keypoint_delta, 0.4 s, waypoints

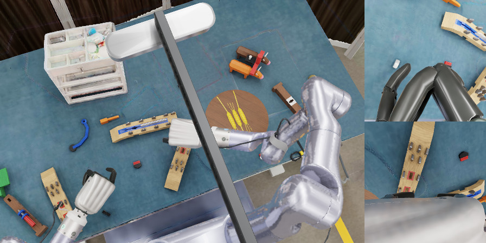R -15 1150 374, -21 98 2, -98 -21 -1, 38, tips -15 95 117, -32 123 143, -31 74 86, -43 74 67, -58 71 57. L -244 1157 262, 6 85 53, 76 -38 53, 45, tips 23 91 124, 45 125 144, 34 77 77, 47 83 63, 62 81 51. Camera 1262, 0 94 35, 100 0 0

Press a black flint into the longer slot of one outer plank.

R500500500506501500494498500t500500500i500499500m500500500 L596571502459494520423454538t500500500i500500500
